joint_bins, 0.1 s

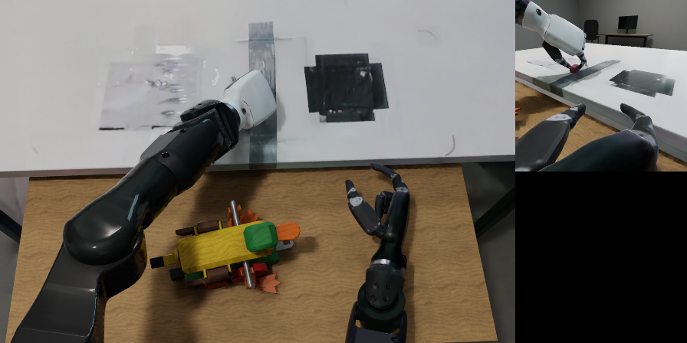R joints -15 11 -15 10 -23 10 -5, 526 -179 33, 78 61 -14, 62 -78 0, 45, tips 0 96 172, 1 158 187, -13 98 116, -31 103 119, -51 105 116. L joints -74 9 -79 70 53 -12 -3, 656 31 17, 25 14 -96, 54 -84 2, 23, tips 37 93 173, 37 135 183, 37 94 119, 53 96 115, 70 102 112. Camera 126 -17 905, 42 2 -91, 4 -100 0

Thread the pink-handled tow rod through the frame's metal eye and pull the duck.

128 128 128 128 128 128 128 121 128 128 128 128 128 128 128 128 128 128 128 128 128 128 128 128 129 128 127 128 129 128 0 128 128 128 128 128 128 128 128 128 128 128 128 128 128 128
